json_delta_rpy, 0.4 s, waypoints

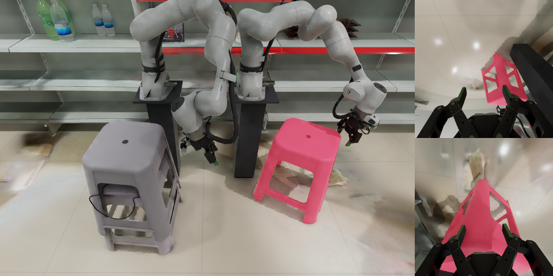R -201 -780 434, 2 19 -98, -98 -20 -6, 86. L -436 -72 527, 2 -47 -88, 100 4 0, 86. Camera -1276 -33 1349, 77 0 -64, 0 -100 0

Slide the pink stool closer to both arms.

{"right": {"position": {"x": -103.3, "y": 34.6, "z": -4.2}, "rotation": {"roll": 1.5, "pitch": 0.5, "yaw": -11.9}}, "left": {"position": {"x": -2.4, "y": -6.9, "z": -9.3}, "rotation": {"roll": -0.3, "pitch": 0.1, "yaw": -0.4}}}
